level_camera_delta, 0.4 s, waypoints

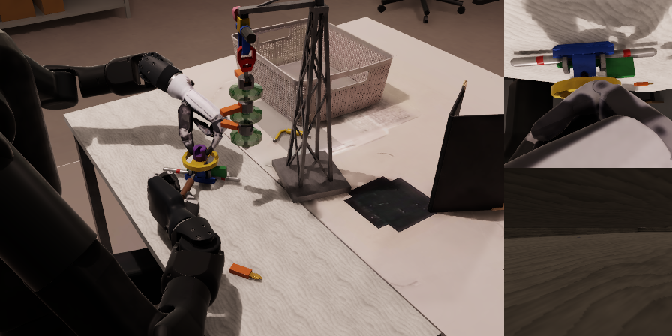R -139 646 831, 32 22 92, -94 -2 34, 13, tips 6 98 169, 9 137 177, -12 101 122, -23 102 121, -37 101 123. L -113 614 926, -20 50 -84, 96 -7 -27, 26, tips 29 108 163, 31 158 167, 30 111 106, 50 114 101, 65 118 97. Camera 683, -1 58 82, 100 1 0

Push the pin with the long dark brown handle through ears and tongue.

R502498508499499500489t500500500m500500500 L499499501500500501484t500500500i500500500m500500500
